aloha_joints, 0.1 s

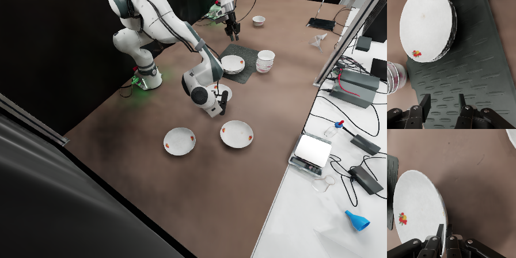R joints -24 25 10 -118 32 119 -55, 515 -536 79, -15 59 -79, 23 -76 -61, 7. L joints -38 14 -16 -132 72 162 -11, 357 43 128, 46 -21 -86, -83 25 -51, 44. Camera 850 -1139 860, -36 42 -83, 83 55 -8
[-0.661, 0.248, -0.277, -2.306, 1.258, 2.820, -0.192, 0.50, -0.414, 0.444, 0.169, -2.061, 0.566, 2.083, -0.956, 0.08]

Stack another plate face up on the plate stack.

[-0.565, 0.124, -0.298, -2.464, 1.011, 2.883, 0.064, 0.50, -0.401, 0.325, 0.195, -2.124, 0.579, 2.025, -0.887, 0.00]
